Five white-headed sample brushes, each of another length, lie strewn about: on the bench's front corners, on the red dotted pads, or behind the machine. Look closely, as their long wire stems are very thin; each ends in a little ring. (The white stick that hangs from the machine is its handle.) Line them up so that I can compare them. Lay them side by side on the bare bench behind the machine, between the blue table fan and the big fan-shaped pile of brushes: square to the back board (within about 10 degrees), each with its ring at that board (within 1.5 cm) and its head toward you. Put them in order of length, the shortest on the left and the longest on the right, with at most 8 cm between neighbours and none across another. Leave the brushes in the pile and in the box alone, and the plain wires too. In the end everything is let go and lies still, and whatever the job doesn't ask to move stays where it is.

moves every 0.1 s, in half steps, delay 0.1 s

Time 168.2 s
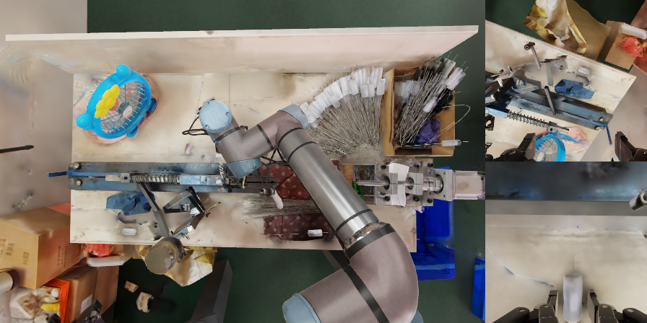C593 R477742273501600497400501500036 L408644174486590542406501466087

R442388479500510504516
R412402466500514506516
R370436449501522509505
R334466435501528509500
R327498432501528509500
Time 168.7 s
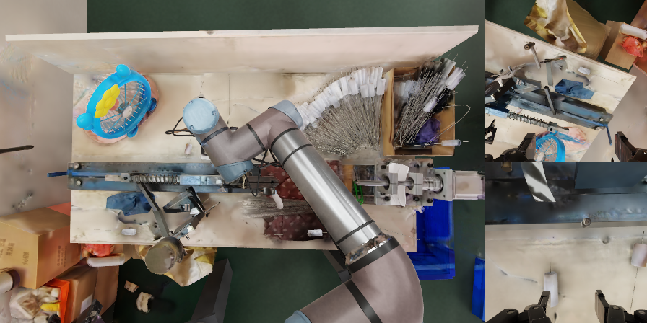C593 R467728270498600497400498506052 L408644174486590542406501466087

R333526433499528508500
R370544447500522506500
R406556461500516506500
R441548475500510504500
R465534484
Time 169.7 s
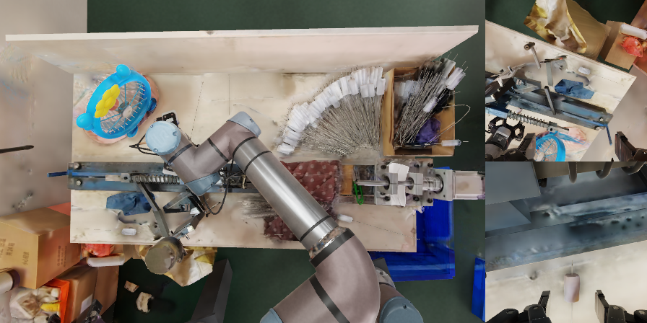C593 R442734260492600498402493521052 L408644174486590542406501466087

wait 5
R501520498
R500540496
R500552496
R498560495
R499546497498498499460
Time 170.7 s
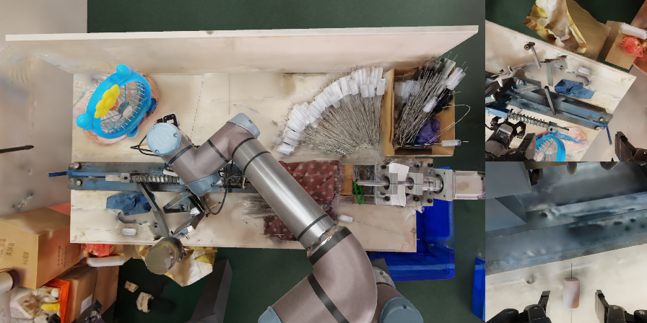C593 R442738260492600498402493521052 L408644174486590542406501466087

R499534497498498499460
R501520498500500500460
R501512498
R500506500500500500460
R501504498501500498474
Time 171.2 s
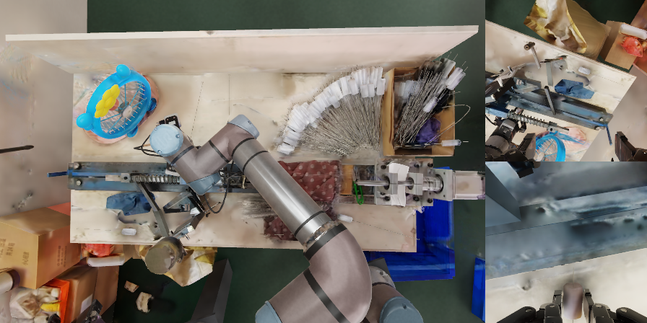C593 R441743260492600498402493520021 L408644174486590542406501466087

R503504499499500497485
R503504499499500497485
R501504498499500497485
R501504496
R501504496
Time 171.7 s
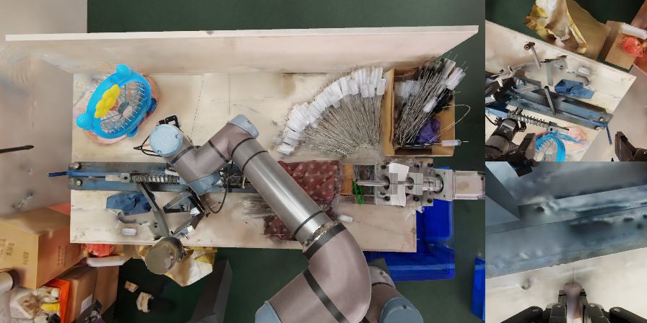C593 R441743260493600498402493520015 L408644174486590542406501466087

R501504496
R501502498
R501502498
R501502498
R503480499
R504458500
R518410503
R529360509
R559338519502496501490
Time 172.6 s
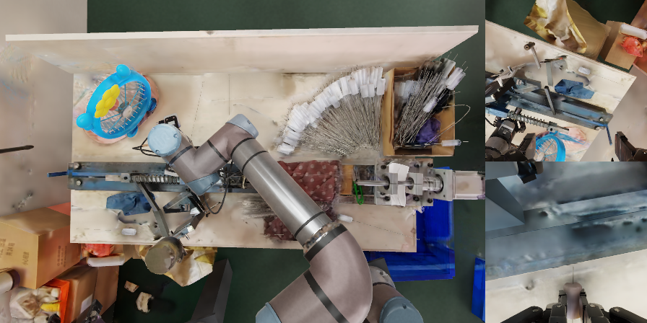C593 R442739259494600497402495520015 L408644174486590542406501466087

R589334526501494498490
R629368520501488496490
R664404515500484494490
R694460505501478492490
R712504497501474492490
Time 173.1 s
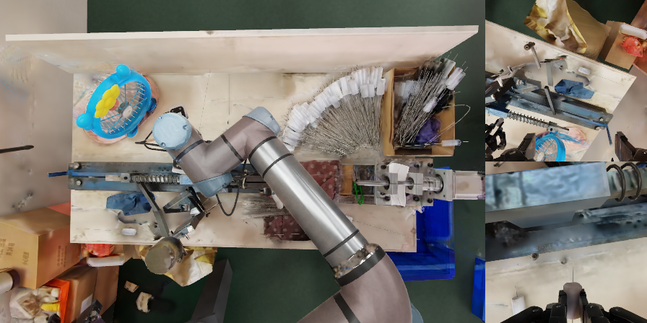C593 R456719262495600497401496516015 L408644174486590542406501466087

R700550499501474492490
R682582500500474494490
R634590503502480494490
R593590504501486496490
R555564502501492498490
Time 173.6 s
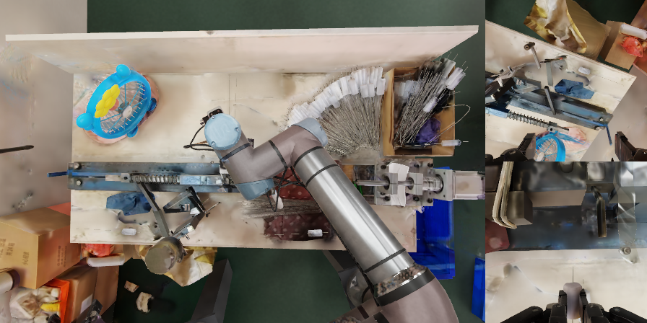C593 R484727262500600497400500503015 L408644174486590542406501466087

R531540503
R516524502
R510512502
R506504502
R503500503
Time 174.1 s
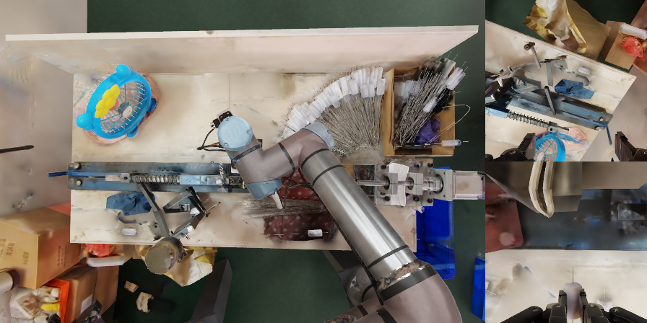C593 R489733262500600497400500500015 L408644174486590542406501466087

hold
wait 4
R499510508
R499524514
R500540517
R499552519
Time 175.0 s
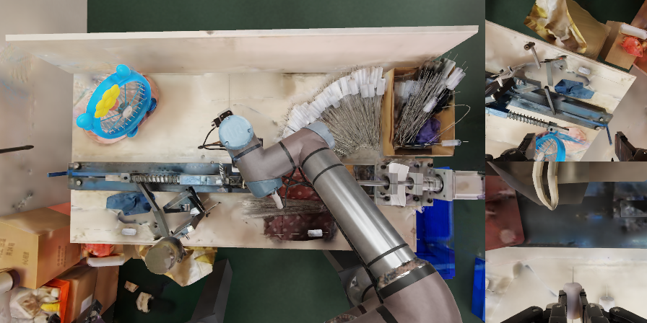C593 R489734263500600497400500501015 L408644174486590542406501466087

R499552514
R500548511
R500536506502500501521
R501526503500500500521
R502518501500500500521
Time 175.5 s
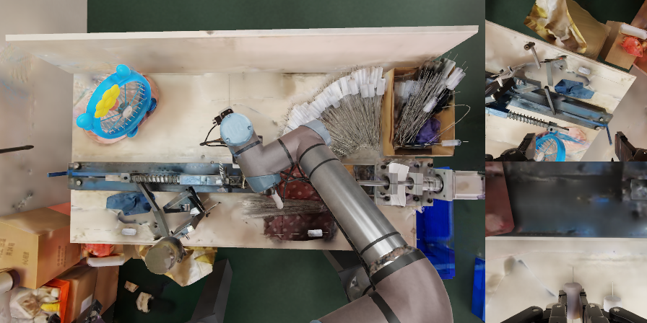C593 R489741265500600498400500501015 L408644174486590542406501466087

R501510498500500500521
R501506498500498500516
R501504498
R501504498
hold
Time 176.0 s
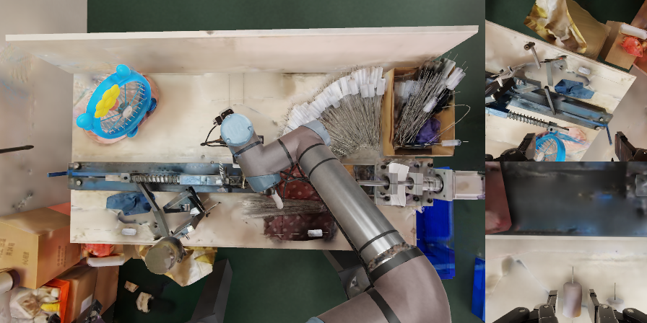C593 R489742265500600498400500500036 L408644174486590542406501466087

hold
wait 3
R502478501
R502458501500502500500
R519418495500510500516
R535380492500516500516
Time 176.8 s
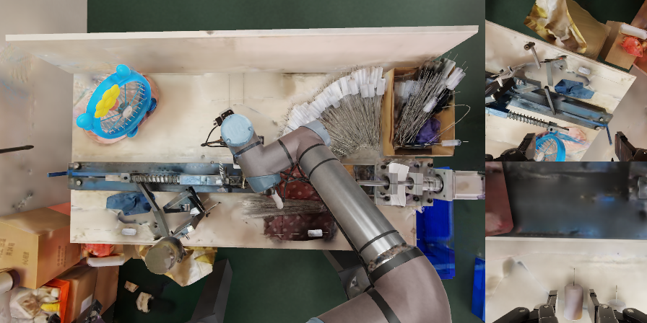C593 R489740264500600497400500500036 L408644174486590542406501466087

R575368478500534500516
R610366466500548500516
R647388442497566501505
R673408426497580501500
R685430407499592502500
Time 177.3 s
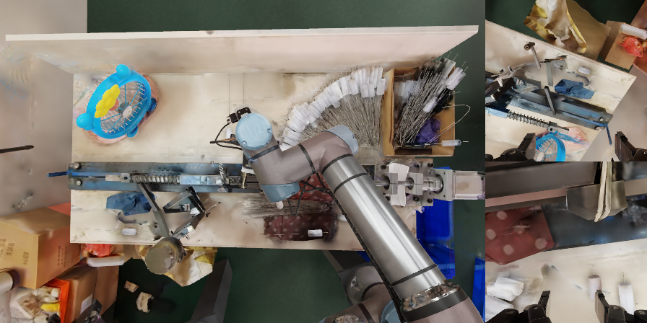C593 R504722260500600497403500522052 L408644174486590542406501466087

R688444393500600500500
R685458377500604500500
R682466369500608500500
R675478360502608501500
R671484354502610501500
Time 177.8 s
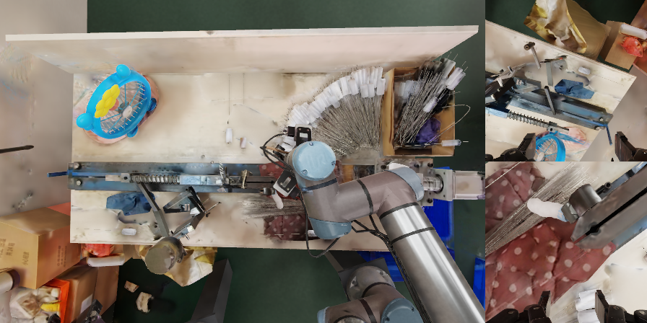C593 R530715245498600497424501564052 L408644174486590542406501466087

R665494347503610499500
R662500344503610499500
R657510340501610498500
R655518339501610498500
R643534354500606500500
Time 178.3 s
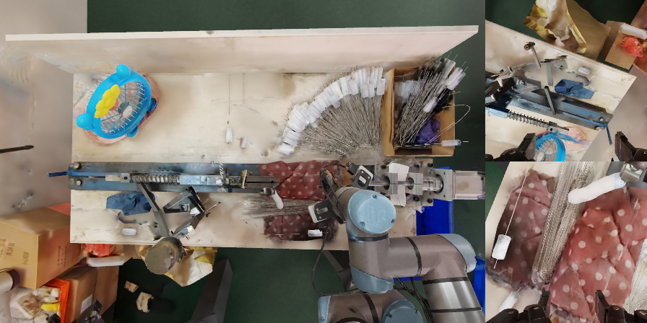C593 R558714220498600500476500597052 L408644174486590542406501466087

R629550368500600500500
R602580398500582500500
R577606423500566500500
R550610449500544500500
R529602470500528500500
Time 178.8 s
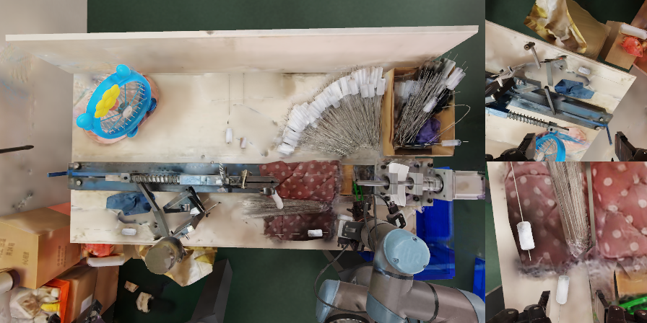C593 R573723204498600500518500598052 L408644174486590542406501466087

R515574482500514500500
R507548492500508500500
R504526495
R503512499
R501504498
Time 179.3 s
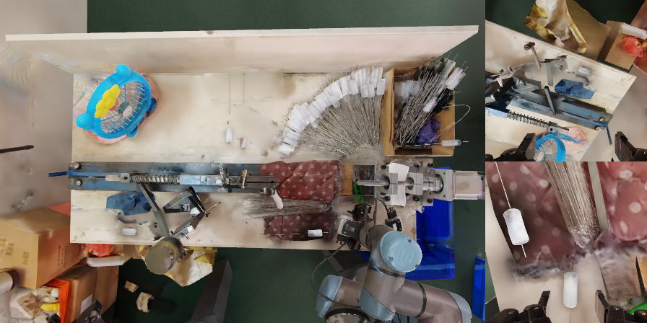C593 R576733201498600500526500596052 L408644174486590542406501466087

R500502500
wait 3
R500514500
R501530498
R499546497499500502500
R499556497
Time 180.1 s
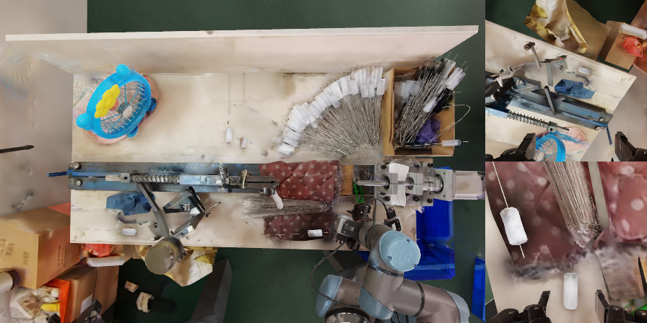C593 R576735201498600501527500596052 L408644174486590542406501466087

R498552499
R498546499
R498532499501498503460
R498522499502498501460
R500512500502498501460
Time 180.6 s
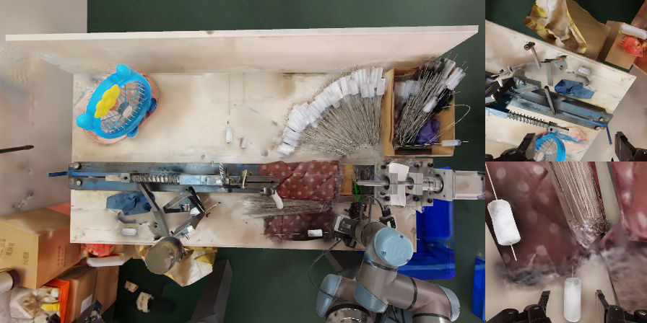C593 R576742201497600500527500596052 L408644174486590542406501466087

R500506500
R500502500500500500460
R500500500500500500474
R500500500500500500487
R500500500500500500488
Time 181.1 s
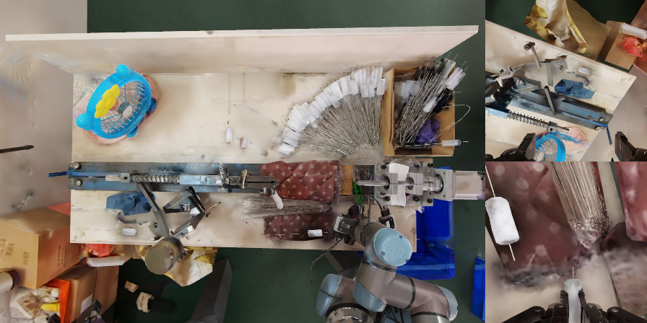C593 R576743201497600501527500596012 L408644174486590542406501466087

R507496498500500500488
R515492495
R517478496
R517466496
R503420503
R489378513500500496490
R461340530501500492490
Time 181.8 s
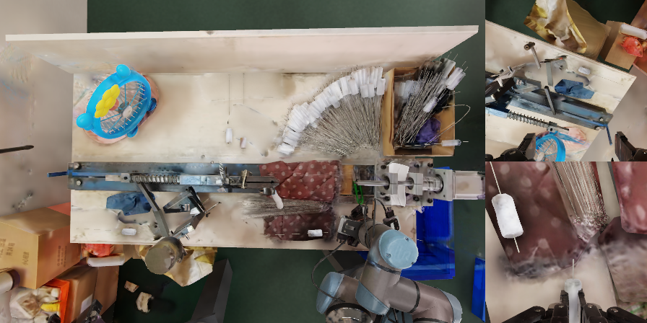C593 R578739201497600501527500596012 L408644174486590542406501466087

R435316546501498486490
R410312570502494484490
R389316592501488481490
R377336617500480483490
R371356639499472485490
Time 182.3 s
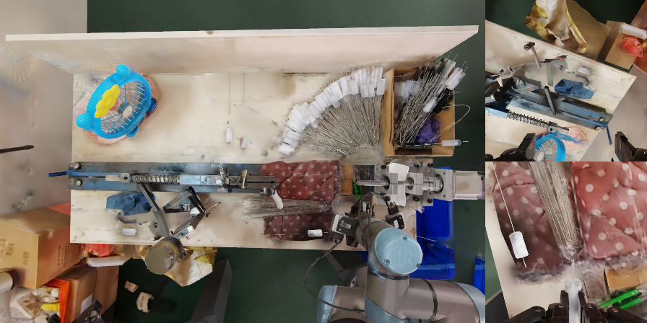C593 R568714209504600501524498597012 L408644174486590542406501466087

R366386656498462489490
R363410670497452492490
R355446673497440497490
R350476675496428500490
R343518660493414506490
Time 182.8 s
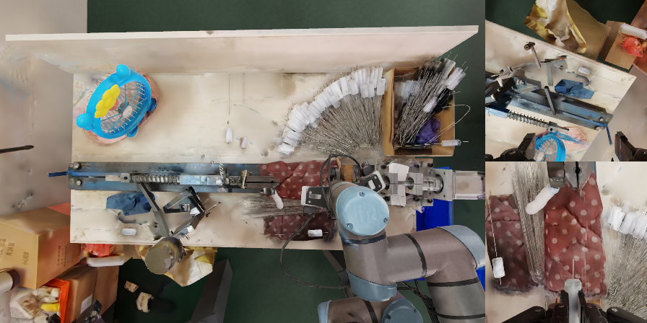C593 R549697232509600501504498600012 L408644174486590542406501466087

R336552644492402510490
R339580615491390512490
R342600591490382513490
R354602566491374512490
R365600548492368510490
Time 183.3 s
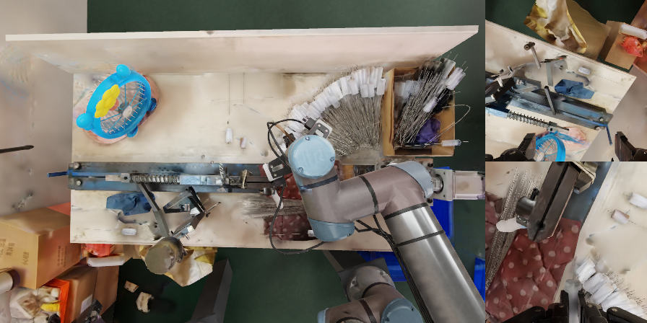C593 R526705252504600500454502589012 L408644174486590542406501466087

R379588534495364507490
R391576526496360505490
R407570519499368504490
R419566516499376502490
R440566511501402503490
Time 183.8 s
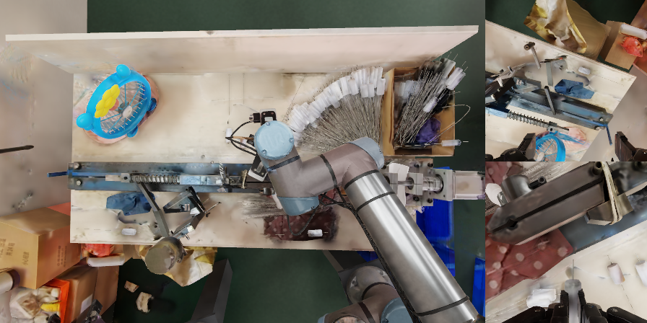C593 R508718258501600498407501538012 L408644174486590542406501466087

R456566509501426503490
R472550506501454503490
R483534504502474501490
R489520500500486500490
R494512498500494500490
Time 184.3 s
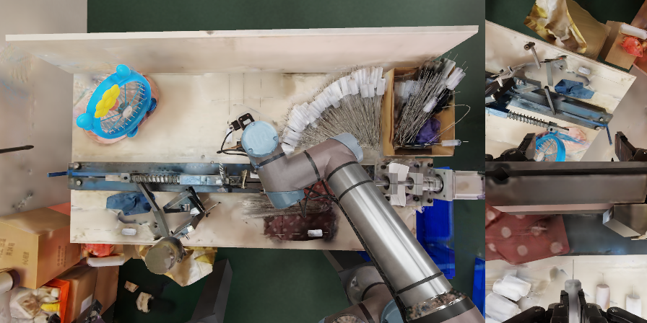C593 R502727259500600499400500502012 L408644174486590542406501466087

R496506499
hold
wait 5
R500520504
R501542509
R500570511
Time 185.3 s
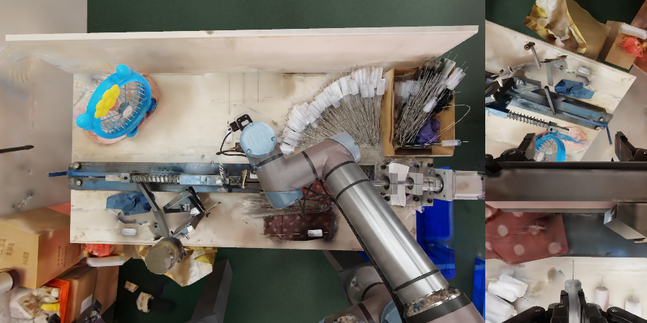C593 R501729259500600499400500500012 L408644174486590542406501466087

R500592511
R501590509
R502580507
R502556505500500500524
R503536503500500500524
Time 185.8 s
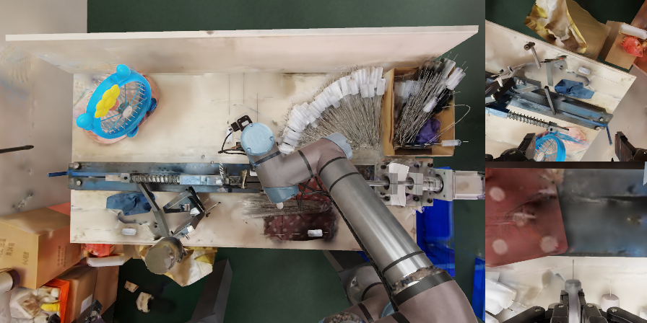C593 R501740260500600499400500500012 L408644174486590542406501466087

R503520503500500500524
R503510503500500500524
R501506503500500500517
R502504501
hold
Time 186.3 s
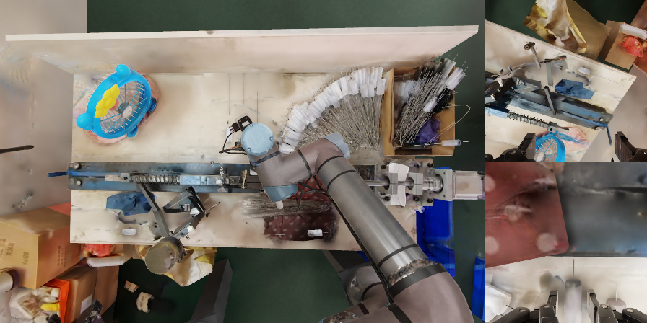C593 R501743261500600499400500500035 L408644174486590542406501466087

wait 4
R500478500
R500460500
R504412500498494499517
R507368503497490501517
R520330497496476500517
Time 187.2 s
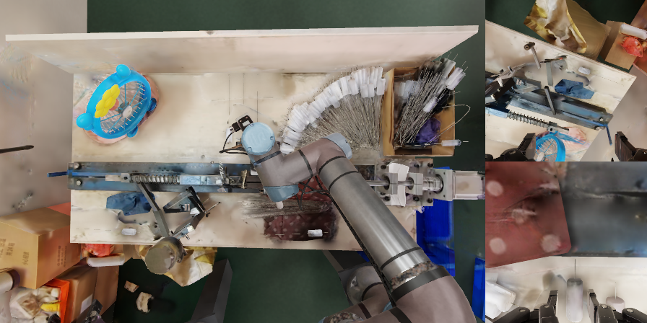C593 R502740261500600498400500500035 L408644174486590542406501466087

R533302493495464502517
R551292475493446502506
R565290459492432503500
R581312424493418502500
R590332396493408502500
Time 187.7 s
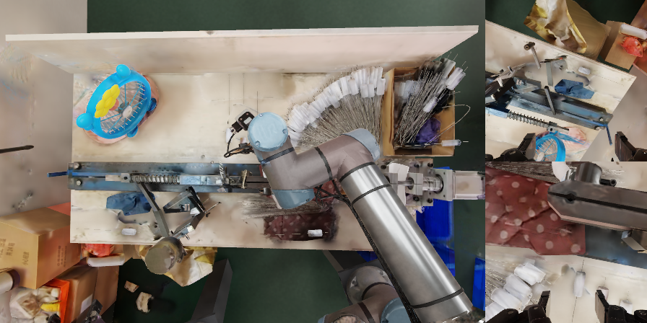C593 R507712258500600495402499478052 L408644174486590542406501466087

R598374364496402500500
R604410339496396499500
R605456324497394497500
R605490313500394496500
R602524310500394496500
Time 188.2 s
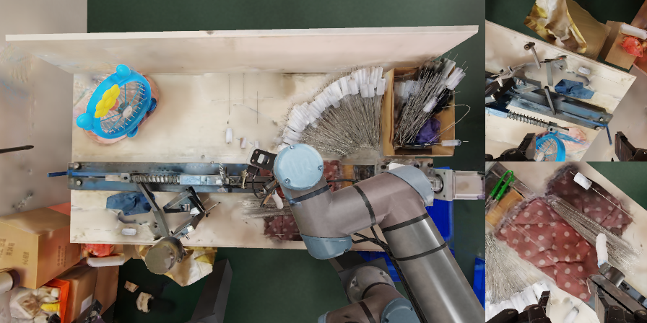C593 R522694239503600494426498433052 L408644174486590542406501466087

R600550309500396496500
R596572314500398496500
R595588316500400494500
R591608327500406494500
R587626337500412494500
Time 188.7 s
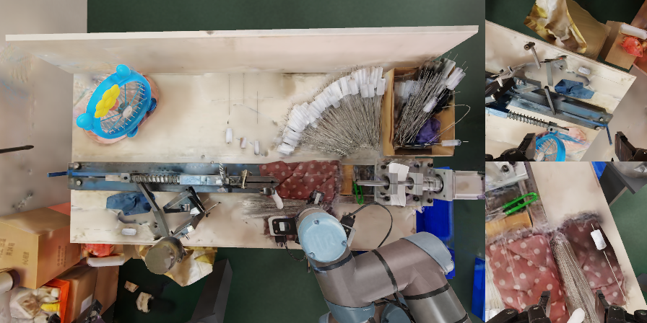C593 R537702210509600496470499405052 L408644174486590542406501466087

R576640366501428496500
R563648394501444496500
R547632430501462498500
R532612457501478498500
R520576476500488500500
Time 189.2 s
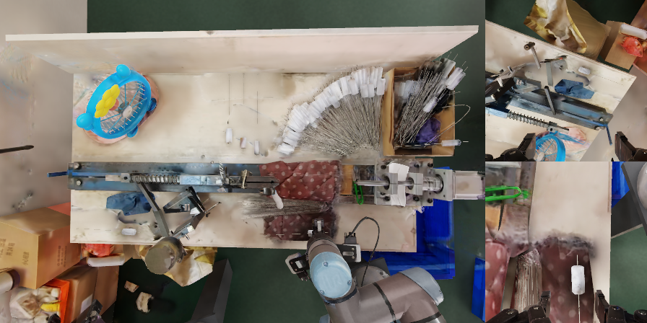C593 R548724191511599501507500400052 L408644174486590542406501466087

R511548487500494500500
R507526494
R503512497
R501506498
hold
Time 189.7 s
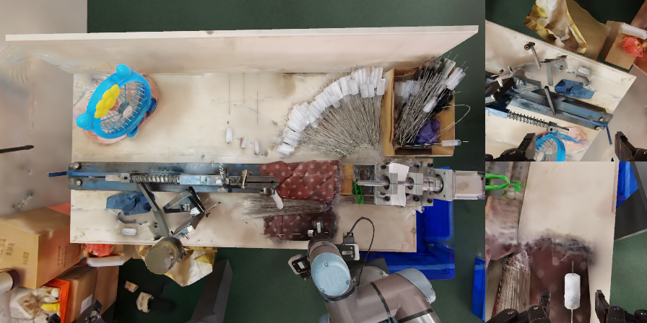C593 R549729189511599501509500400052 L408644174486590542406501466087

hold
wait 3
R502512501
R502526501
R504540500
R504550500
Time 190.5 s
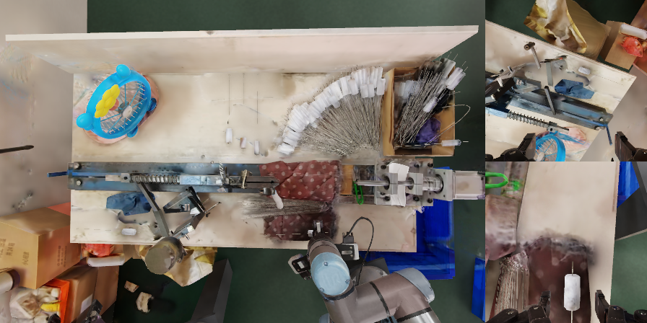C593 R550732189511599501509500400052 L408644174486590542406501466087

R506548500
R506544500
R504532500500500500460
R504520501500500500460
R502512501500500500460
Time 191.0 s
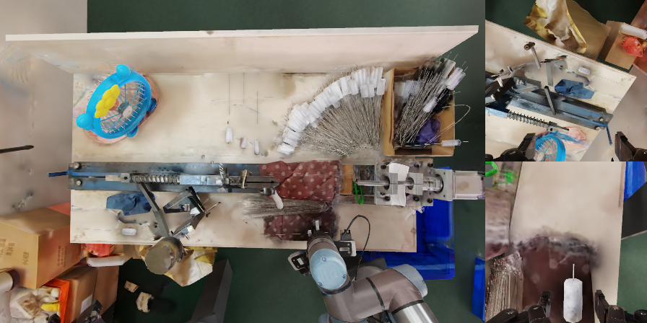C593 R550738189511599501509500400052 L408644174486590542406501466087

R502506501
R502502501500500500460
R500502500500500500474
R500500500500502500484
R500500500500502500484
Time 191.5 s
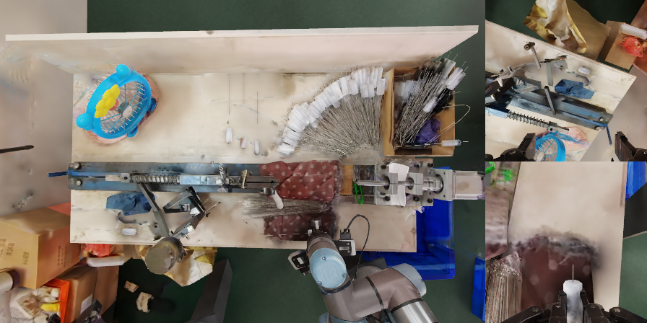C593 R550739189511599501509500400015 L408644174486590542406501466087

R497480501500502500484
R497460503
R484414513501504503490
R470376523500506504490
R447346544501512509490
R427326562499518513490
